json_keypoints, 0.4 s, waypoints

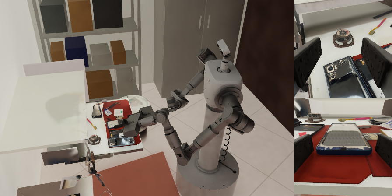R 622 66 19, 97 20 -11, 21 -98 0, 82. L 713 283 119, 87 -21 -44, -23 -97 0, 51. Base. Camera 569 1659 1295, -3 -82 -56, -100 4 0
{"right": {"points": [505.2, 42.0, 32.2, 611.5, 116.3, 18.8, 632.4, 16.7, 19.2]}, "left": {"points": [607.6, 307.5, 172.1, 704.4, 248.1, 119.4, 720.7, 317.1, 119.3]}, "base": [0.0, 0.0, 0.000]}

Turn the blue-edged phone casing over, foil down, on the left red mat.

{"right": {"points": [522.6, 45.3, 30.2, 629.0, 118.7, 16.8, 649.6, 20.8, 17.2]}, "left": {"points": [607.7, 307.5, 171.9, 704.7, 249.1, 119.2, 720.5, 316.2, 119.2]}, "base": [-0.2, -0.1, 0.000]}
